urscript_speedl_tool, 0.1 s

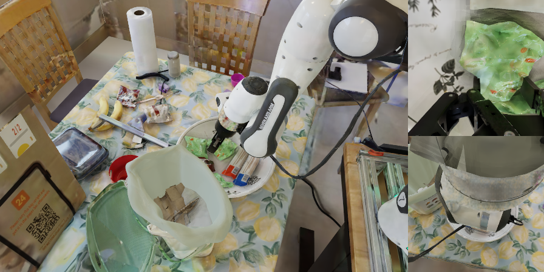R 37 875 705, -28 94 18, -45 3 -89, 54. Camera 902, 0 76 65, 100 0 0

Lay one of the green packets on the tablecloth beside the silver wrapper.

speedl(in_tool([-0.001, -0.003, -0.010, 0.00, 0.00, 0.00]), a=5)
rq_move(121)
